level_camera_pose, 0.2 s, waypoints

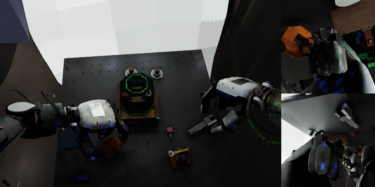R 189 605 273, -81 49 -31, 27 -15 -95, 46, tips 39 106 68, 42 35 74, 23 74 2, 36 73 -13, 47 71 -29. L -81 652 211, 48 63 -61, 79 0 62, 55, tips 33 -112 79, 31 -30 82, 25 -73 17, 41 -70 5, 56 -67 -8. Camera 690, 0 86 50, 100 0 0
R547651318419549469527485405046t500500500i500500500m500500500r500500500l500500500 L480663303548563439579500562055t500500500i500500500m500500500r500500500l500500500

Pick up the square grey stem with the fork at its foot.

R549652322426557466537493407050i500501500 L480663303548563439579500562012
